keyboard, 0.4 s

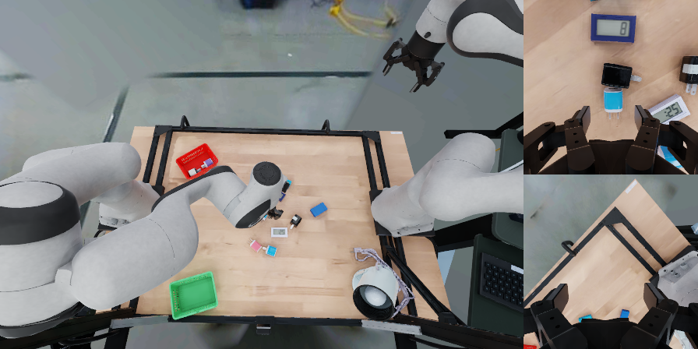R 414 532 547, 0 100 0, 70 0 -72, 85. L 20 857 244, -1 100 0, 85 0 -52, 52. Camera 930, 2 91 41, 100 -2 0

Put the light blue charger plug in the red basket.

L> a1 f16 s1 q1
